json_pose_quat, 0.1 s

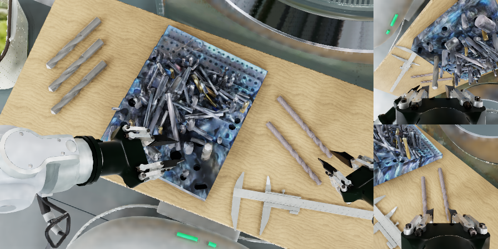R 421 -177 303, 39 52 -76, 80 -61 -1, 27. L 313 92 439, 40 -58 -71, 77 64 -9, 31. Camera 202 34 1221, 20 7 -98, 34 -94 0
{"right": {"position": [0.421, -0.177, 0.303], "rotation": [0.158, -0.841, -0.415, -0.308], "gripper": 0.027}, "left": {"position": [0.313, 0.092, 0.439], "rotation": [0.328, 0.378, 0.843, -0.199], "gripper": 0.031}}

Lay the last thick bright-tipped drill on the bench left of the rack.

{"right": {"position": [0.426, -0.185, 0.299], "rotation": [0.163, -0.832, -0.426, -0.315]}, "left": {"position": [0.316, 0.087, 0.432], "rotation": [0.332, 0.401, 0.832, -0.193]}}
